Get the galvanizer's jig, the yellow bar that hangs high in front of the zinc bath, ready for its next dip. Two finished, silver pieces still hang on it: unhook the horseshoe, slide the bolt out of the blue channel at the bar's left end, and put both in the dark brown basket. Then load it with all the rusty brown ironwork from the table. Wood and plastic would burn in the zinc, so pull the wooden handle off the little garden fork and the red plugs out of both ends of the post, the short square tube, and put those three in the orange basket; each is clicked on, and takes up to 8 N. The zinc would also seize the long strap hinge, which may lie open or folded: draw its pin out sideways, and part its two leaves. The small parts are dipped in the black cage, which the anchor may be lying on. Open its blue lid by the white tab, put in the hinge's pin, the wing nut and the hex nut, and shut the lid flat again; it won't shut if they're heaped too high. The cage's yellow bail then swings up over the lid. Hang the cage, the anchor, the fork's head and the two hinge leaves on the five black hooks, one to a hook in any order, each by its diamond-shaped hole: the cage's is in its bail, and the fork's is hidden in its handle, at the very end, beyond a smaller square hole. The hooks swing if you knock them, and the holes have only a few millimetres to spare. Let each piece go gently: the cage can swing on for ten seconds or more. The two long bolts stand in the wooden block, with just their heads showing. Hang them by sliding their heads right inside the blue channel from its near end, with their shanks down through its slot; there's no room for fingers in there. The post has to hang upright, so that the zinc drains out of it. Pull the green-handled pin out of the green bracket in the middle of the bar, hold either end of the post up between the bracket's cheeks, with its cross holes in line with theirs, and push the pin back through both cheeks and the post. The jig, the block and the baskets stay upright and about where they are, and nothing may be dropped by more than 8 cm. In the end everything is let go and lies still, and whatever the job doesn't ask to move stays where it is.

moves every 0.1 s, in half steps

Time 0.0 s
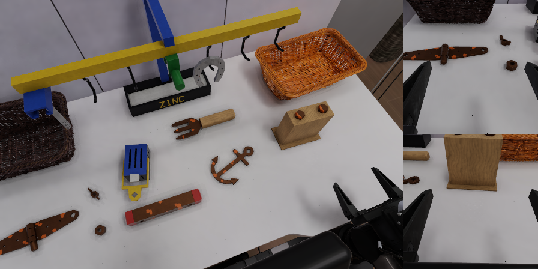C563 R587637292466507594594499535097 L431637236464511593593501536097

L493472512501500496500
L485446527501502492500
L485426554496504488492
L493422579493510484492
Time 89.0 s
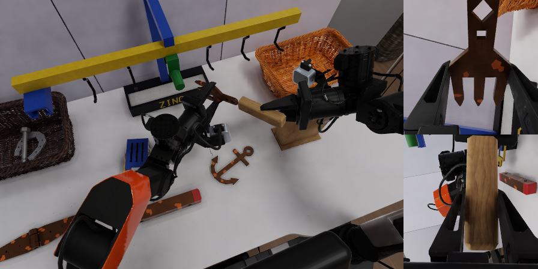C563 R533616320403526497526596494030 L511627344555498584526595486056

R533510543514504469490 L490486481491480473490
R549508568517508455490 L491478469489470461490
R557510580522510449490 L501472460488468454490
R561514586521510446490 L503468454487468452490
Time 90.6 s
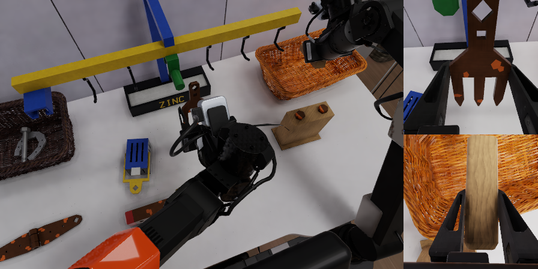C563 R576627371503586552598489514030 L498610322465522591594506534056

R501570530495498492490 L525496525502498494490
R497596529487498495490 L527512536503502497490
R497608529484500496490 L527522541
R498598521488500498490 L518518526
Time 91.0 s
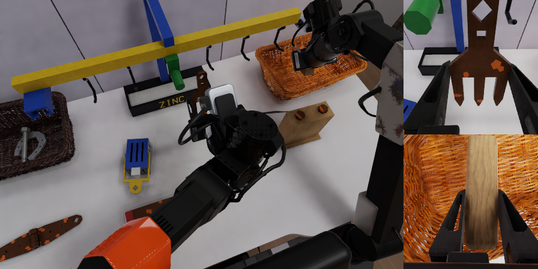C563 R575641377506588548598485515030 L502608327466521592594501534056

R499582513490500498490 L508514512
R502548505494500498516 L503512503
R502516505500502500516 L502504501
R501500503502502501514
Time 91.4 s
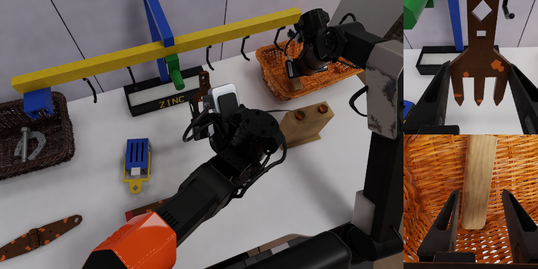C563 R575652378507590544598485516043 L503610328466521592594502534056

hold
hold
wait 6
R502470494504500501500 L513508510501500498490
R502442488506500500500 L526514521
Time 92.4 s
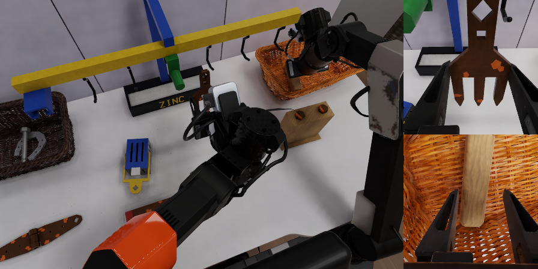C563 R575652378507589544598485516044 L503609329466521592594502534056

R502446488506500500500 L523516518
R498438489510498502500 L520524514
R500432483508498501500 L521522512
R499420480510500502500 L522516515
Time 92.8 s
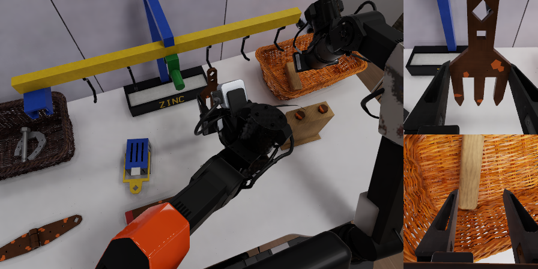C563 R576639375506587548598485515044 L507612333466521592594501534056

R497440490508500501500 L515512510
R498448489508498501500 L509510504
R499450487506498500500 L504506500
R498464489
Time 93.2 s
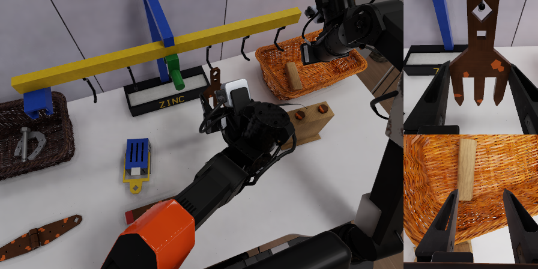C563 R576631373505586551598485514044 L508614334466522592594502534056

R497476497 L500502506
R496494499 L497506514
R494500498 L495510518
R496500499 L489510522
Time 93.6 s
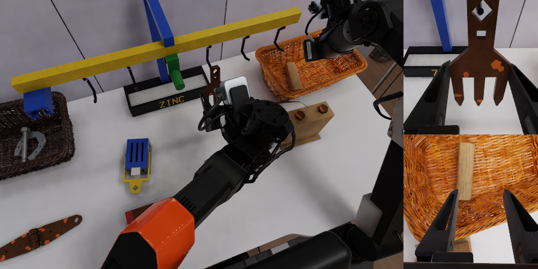C563 R576627373505584553598485514044 L508614335467521592594501534056

R496502499 L489512522
R496502499 L489512522
L494510515
L495508513
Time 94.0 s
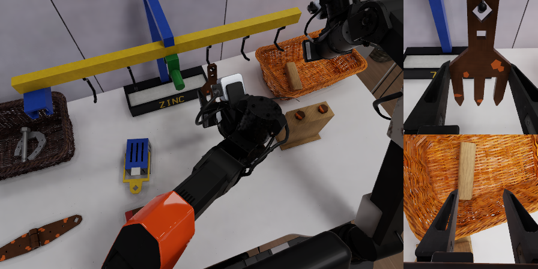C563 R576627373505584553598485514044 L507616338466522592594502534056

L495506513
L495506513
L494504515
L493504517
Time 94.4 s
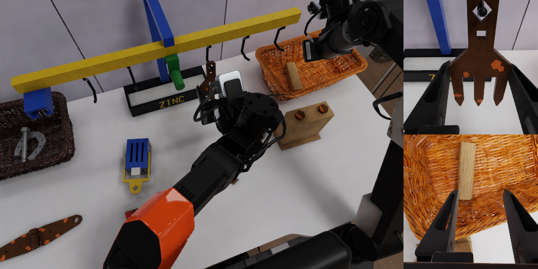C563 R576627373505584553598485514044 L506616341467521592594501534056

L493504517
L494504510
L496504505
L499504502
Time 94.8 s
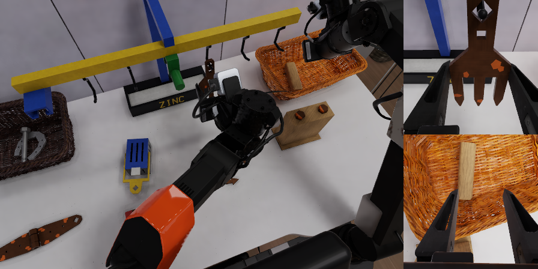C563 R576627373505584553598485514044 L506617343466521592594501534056

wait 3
L497502501
hold
L498504499
L500504500500500500507
hold
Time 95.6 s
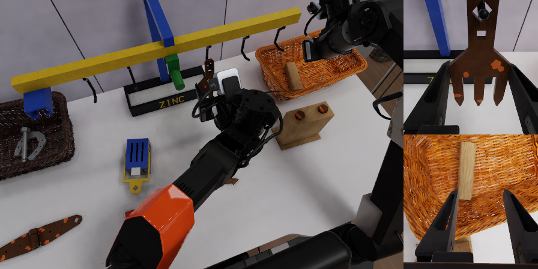C563 R576627373505584553598485514044 L506617343466521592594501534056

L500504500500500500514
hold
hold
L500500500501500498492
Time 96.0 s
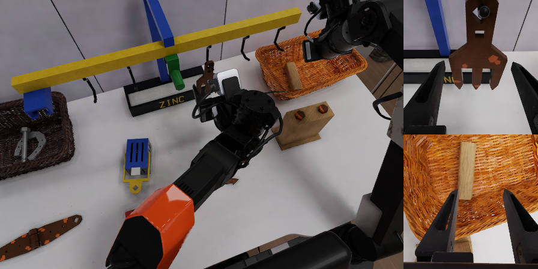C563 R576627373505584553598485514044 L506617343466521592594501534067

L500500500501500498491
L500500500500500500494
hold
hold
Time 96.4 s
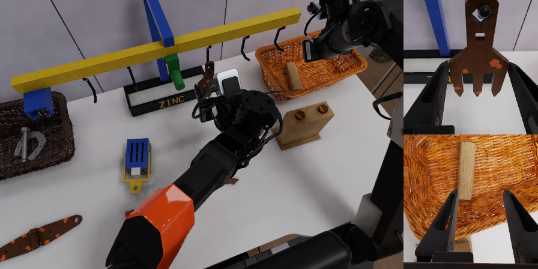C563 R576627373505584553598485514044 L506618343466521592594501534060

hold
L500500500500500500506
L500500500500500500506
hold
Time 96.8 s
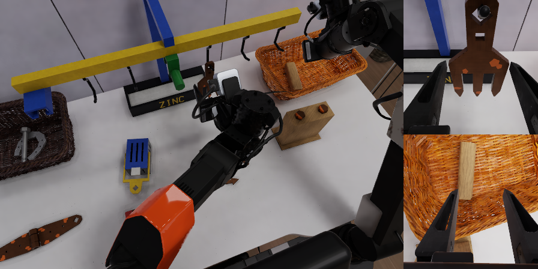C563 R576627373505584553598485514044 L506618343466521592594501534065

hold
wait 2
L500500500500500500505
L500500500500500500505
hold
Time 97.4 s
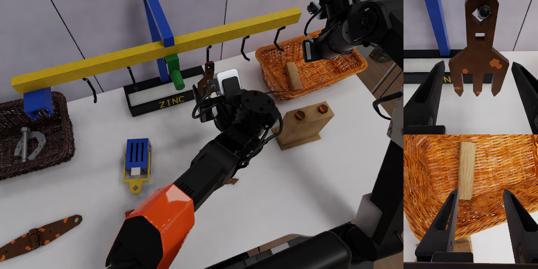C563 R576627373505584553598485514044 L506618343466521592594501534069

hold
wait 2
L508498475
L517494451
L525488437
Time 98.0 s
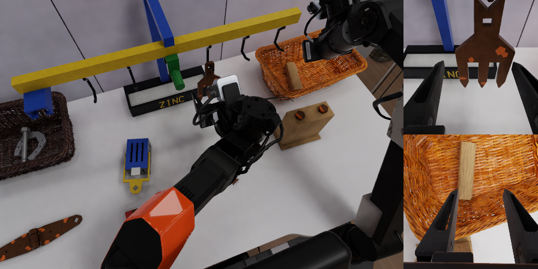C563 R576627373505584553598485514044 L505619340465522591593502536069

L532482433
L520484459
L510488480
L504494495
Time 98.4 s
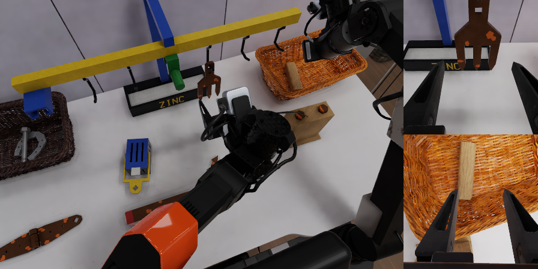C563 R576627373505584553598485514044 L509616332467522592594501534069

L503500497
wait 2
R489492472505486504500 L480498479503502499500
R479486443509470510500 L460498461503506497500
R469470404514456514500 L434490438503510497500
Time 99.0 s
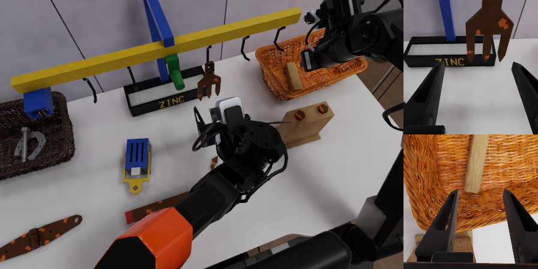C563 R573630366495584554595488528044 L506619327469521593595501531069

R464452387521450519500 L418474425507510494500
R452458381517446517500 L405466418507508492500
R446470385515446512500 L402466417507510492500
R432492394508446507500 L404468416507510492500
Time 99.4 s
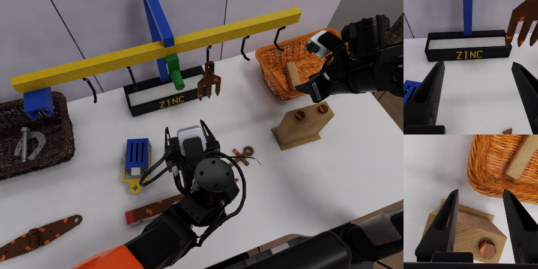C563 R562626345467579552579493561044 L490618313477520595597497524069

R427508401503448503500 L404470416505508493500
R420520409498448499500 L407468414502508494500
R418528412497448497500 L409468413500508494500
R417532416495448496500 L411466410496506494500
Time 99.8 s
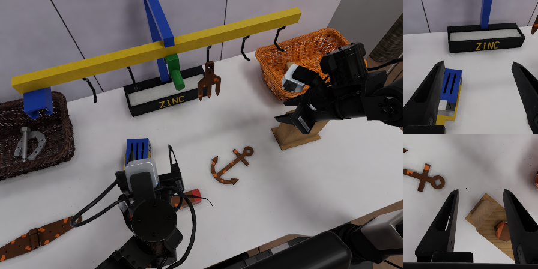C563 R547631327452580536552493585044 L475616298483523596598496518069

R417534416493448495500 L411466408493504497500
R415536415493448495505 L415462405489504496500
R415542415494448493505 L417460404486504497500
R417544416492448493500 L420458407486502497500
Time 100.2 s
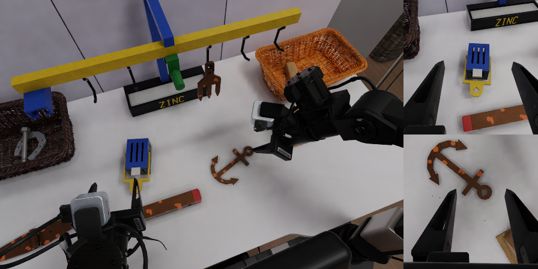C563 R531637311445582515519494598048 L460615280486536592599501515069

R414544417492448493500 L423454410489502496500
R413546419492450493500 L438462427491502496500
R413546419492448493500 L450468442495500496500
R419546426492452493500 L472478468
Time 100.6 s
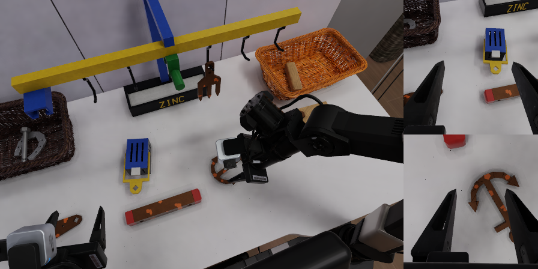C563 R515643295447584493484497599048 L450610268487542590599501514069

R425546432493458491500 L488490487
R446548457495474492500 L497496497
R459548480498490495500
R472544495
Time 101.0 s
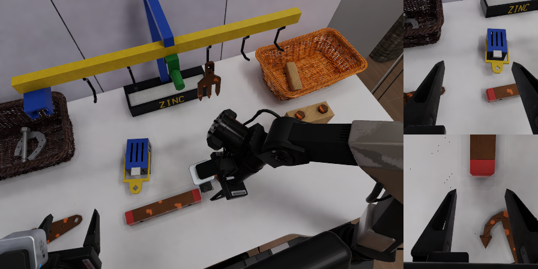C563 R505650287451586484468500595048 L449609267487542590599500514069

R477540498501500496500
R489528500
R496514500
R497504501
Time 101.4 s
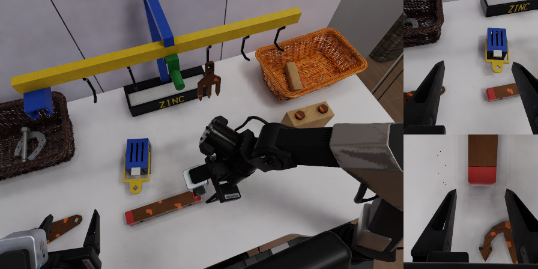C563 R503655287453587484468500595048 L449609267487542590599500514069

hold
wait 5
R492512499
R486524497
R485528494
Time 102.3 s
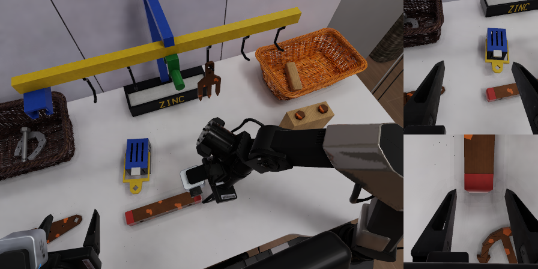C563 R500657287452586484469500595048 L449609267487542590599500514069

R491528495
R493520497
R495516496
R495516496
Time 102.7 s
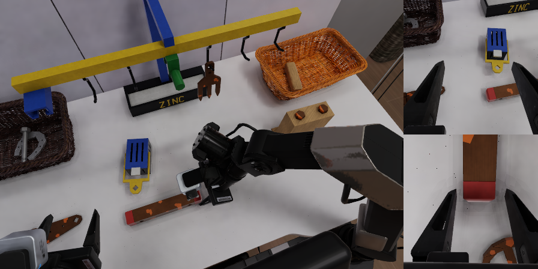C563 R499660287452586484469500595048 L449609267487542590599500514069

R495516496
R495518496
R495516496
R499512497498500499460
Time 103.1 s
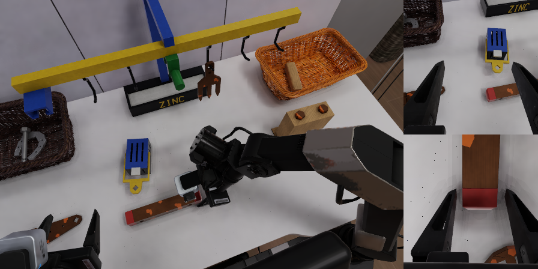C563 R497662286452586484468500595042 L449609267487542590599500514069

R501506498498500499460
R503504497500500500464
R503502499500500500472
R503502499500500500472
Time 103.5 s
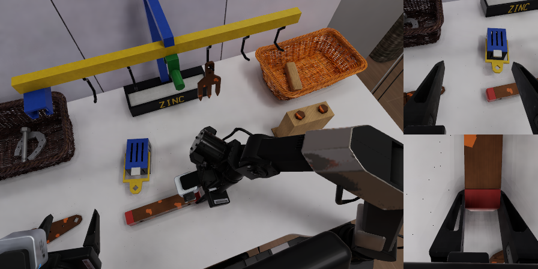C563 R497663286452586484469500595030 L449609267488542590599500514069

R503502499499500497472
hold
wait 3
R501470498
R501438498499500502490
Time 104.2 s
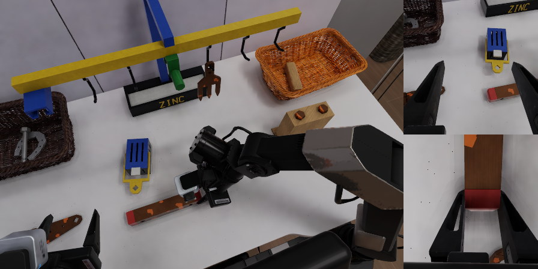C563 R499662286455588483469502595030 L449609267488542590599500514069

R506410496490506515490 L521498512505502487500
R514392492483512528490 L543496523511504472500
R521380502474518539490 L566494534518508460500
R525378514468520543490 L579502539518512453500
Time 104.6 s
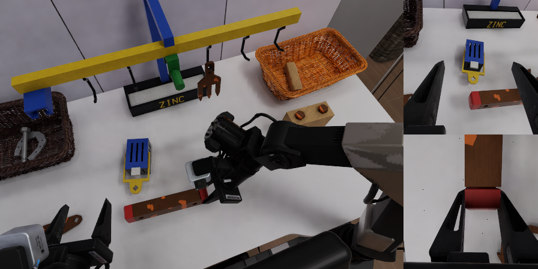C563 R502647283443577472476516596030 L457606272498533594596476510069

R522372537462520548490 L587502542519512452496
R521368551459520551490 L586504544519512452500
R517370567458522548490 L590506544519512452495
R519376567458518546490 L588510545516510453500
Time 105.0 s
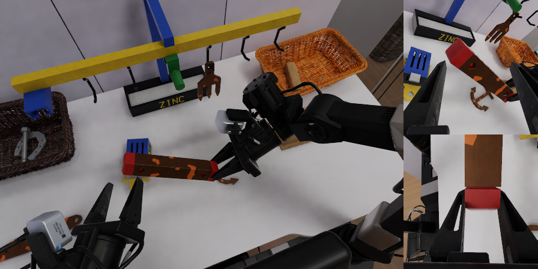C563 R506625291420546460481544588030 L472602280514514598580441497065

R516398558468514539490 L590514544516512455500
R513416548479512533490 L591516546517512455500
R508450523492506521490 L584522543513510462500
R505474508504502512490 L578526541510510468500
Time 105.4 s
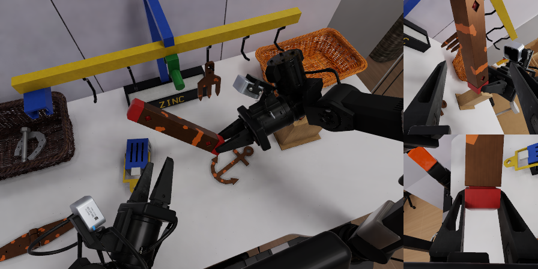C563 R507614299412527461481555581030 L486599288521493597556419482064

R504482500506500507490 L559526540503508482500
R503482499506498507490 L542524542498504493500
R503480499506498507490 L527514541
R502482501506500507490 L517502539499500497500
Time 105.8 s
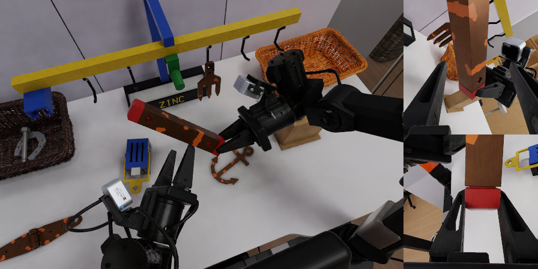C563 R508614299412526461480554582030 L494602295524491597550416480064

R502484501504500506490 L510502525
R502490501 L503504510
L501506503
hold
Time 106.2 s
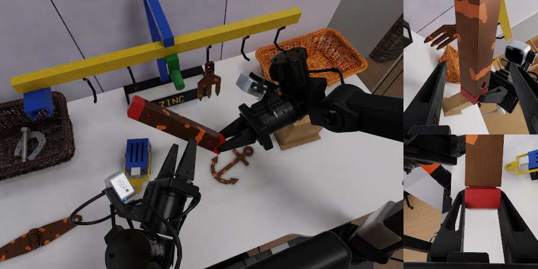C563 R508612299411525461478552583030 L494602297524491597549415480064

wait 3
L506502513496498500500
L510500525494494500500
L513498528496492500500
L510502525495494502500
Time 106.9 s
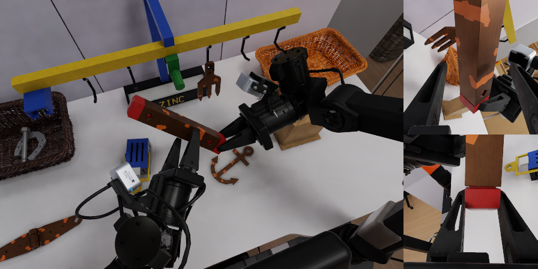C563 R508612299411525461478552583030 L496602301521494598550415484064

L509504516
L506500513
L503500514
L502500516
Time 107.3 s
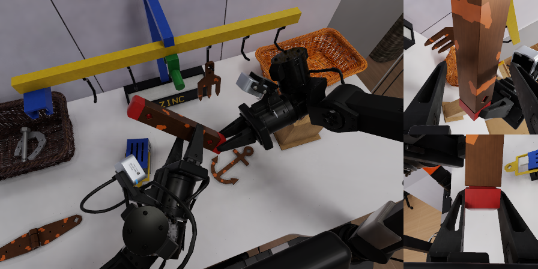C563 R508612299411525461478552583030 L497602303520496598551415486064

L502502518499498502500
L502500516
L503502510500498500460
L503502503500498500460
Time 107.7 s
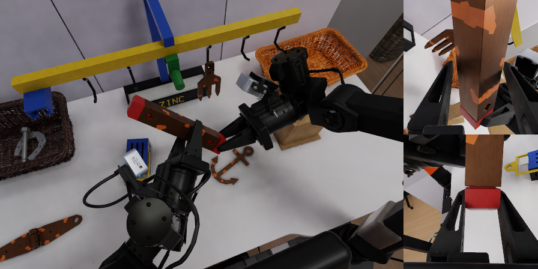C563 R508612299411525461478552583030 L497602306519496598551415486047

L502500501500500500460
L502500501500500500460
L500498500500500500460
L500498500500500500460
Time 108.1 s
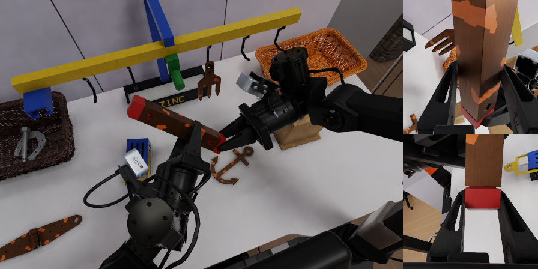C563 R508612299411525461478552583030 L497602306519496598551415487042

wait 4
R500502500501498492490
R500502500500494483490
R500504500498496484490 L493494502501496498490
R499510502495500490490 L486490503503494499490
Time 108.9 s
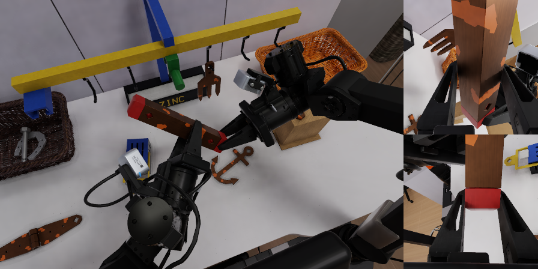C563 R508611299414531460480553583030 L497602306519496598550415486042

R501516503496502494490 L483486504503492497490
R502516501496502494490 L481484505503492497490
R502514501496500494490 L481486505503492497490
R503518499494500493490 L476482506505492498490
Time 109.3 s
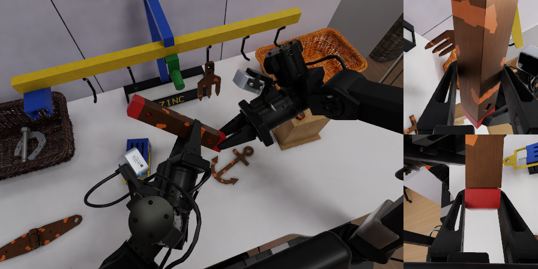C563 R508612300414531460481552583030 L497602306518496598551415487042

R505520498492500493490 L472478506506490496490
R505518498494500493490 L474478507506492496490
R506518496494500493490 L472476506506492496490
R508518495494500493490 L474474505506492496490
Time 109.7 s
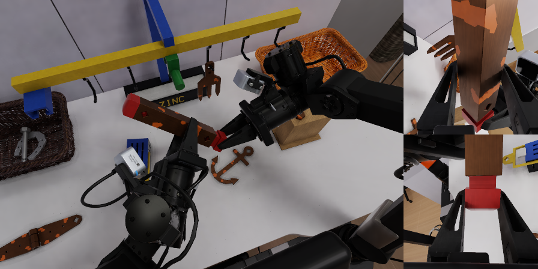C563 R509613300414532460481553583030 L495601307516496599551415488042

R508518495494500493490 L477476504506494496490
R508518495493500495490 L480476503506496496490
R506514496495500496490 L487478501504498495490
R503510499 L494482500504500495490
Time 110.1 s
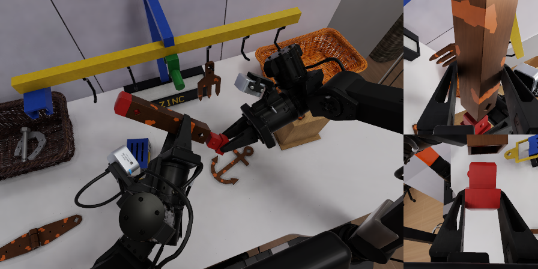C563 R510614299415532459482555581030 L492600308513495599551415489042

R501506498 L496486499
R503508499 L496488499
R502508501 L496488499
R500506500 L498492499
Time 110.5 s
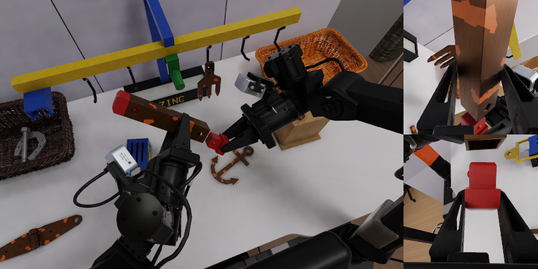C563 R510614299415532459482555581030 L492599307513494599550414488042

R500504500 L498494499
hold
hold
hold
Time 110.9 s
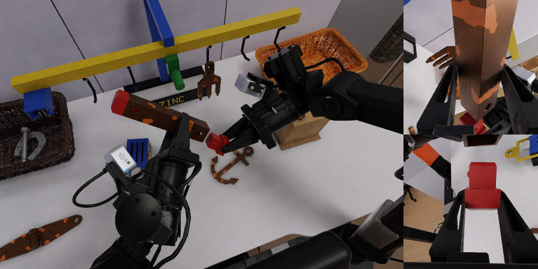C563 R510614299415532459482556581030 L492598307513493599550414487042

hold
R524506516504508491490 L514520503500500517490
R549510534508516479490 L526540506500500534490
R577508556511526472490 L542568508498500551490
R591504563514530469490 L555586508496500561490
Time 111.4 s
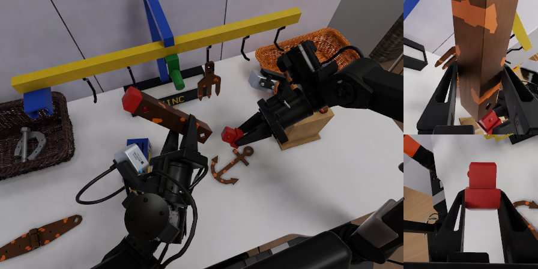C563 R518618304417545468496554584030 L494600308513492599565426485042

R598504568513532466490 L561594513492502564490
R599504566514532465490 L563594516492502564490
R598506568514532465490 L562584522490498565490
R598506568516530465490 L565570527489496562490
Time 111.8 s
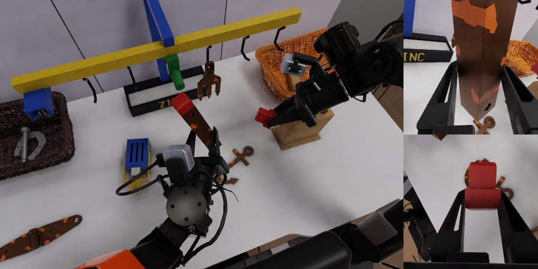C563 R537620317427567490527542587030 L504616311513503599592461489042

R597508572516530465490 L569562533487496561490
R594510573513532466490 L567558537487496561490
R589514580516532465490 L566556539487494561490
R585516585516532465490 L567558537485494561490
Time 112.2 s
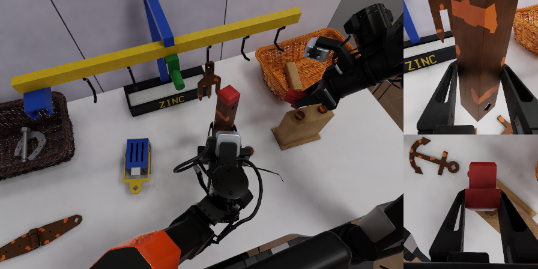C563 R558623333449585515556519581030 L515625320503515599600508496042

R576518592516530465490 L567560537484494563490
R572520597516530465490 L567560537486494563490
R566522601517530466490 L567560537487494561490
R562524606519530467490 L566564534485494561490
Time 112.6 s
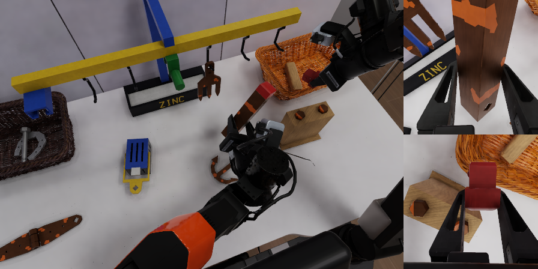C563 R573626351477591535573493568030 L525632327489522597588548499042

R559524607517530466490 L558558527487496549490
R559524607517530466490 L548554521491496539490
R556526603517528468490 L529540509493498523490
R555528596514528469490 L517528500496500509490
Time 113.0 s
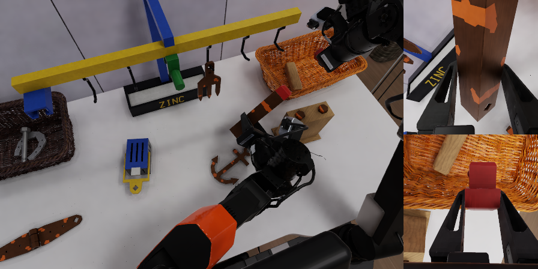C563 R585628371507587548580466550030 L532639331482524596575566498042

R541534578511520478490 L508514495
R528542560506514485490 L507500494
R518560543504508491490 L504498495
R508574535501506496490 L505498493
